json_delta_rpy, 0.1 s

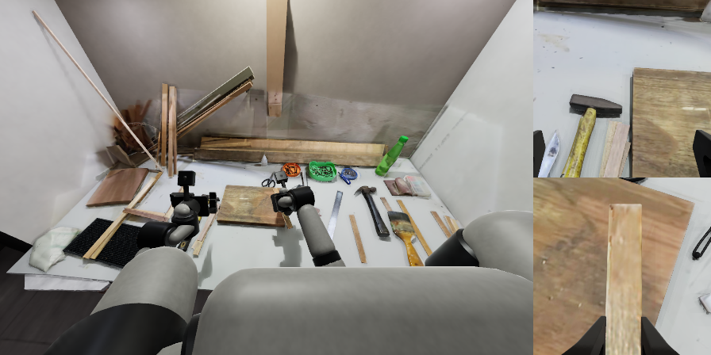R 506 6 78, 57 15 -81, 26 -97 0, 19. L 448 285 191, 87 -1 -49, 0 -100 0, 89. Base. Camera 65 62 672, 70 0 -72, 0 -100 0

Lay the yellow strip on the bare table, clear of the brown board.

{"right": {"grip": 0.12}, "left": {"grip": 0.96}}
